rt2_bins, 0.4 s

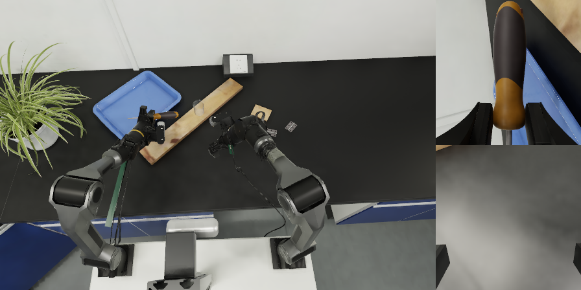R 361 -92 135, 25 29 -92, 54 -84 -11, 92. L 498 183 126, 87 -22 -44, -43 12 -90, 25. Camera -83 -50 968, 47 -2 -88, -4 -100 0

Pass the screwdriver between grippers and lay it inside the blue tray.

0 149 111 112 122 126 83 10 151 151 116 111 156 158 228
